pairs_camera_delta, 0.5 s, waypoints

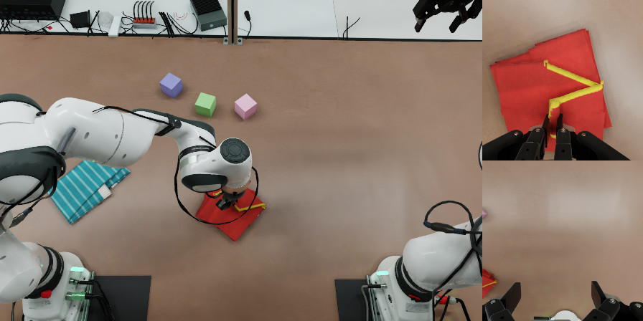R 489 -329 886, -6 51 86, 100 -1 7, 89. L -25 132 1130, -3 43 90, 68 -65 33, 12. Camera 1145, 2 -44 -90

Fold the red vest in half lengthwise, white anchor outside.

L: position x=+3 y=-85 z=-133 rotation rx=+13.5 ry=+4.0 rz=+28.7 grip=-12
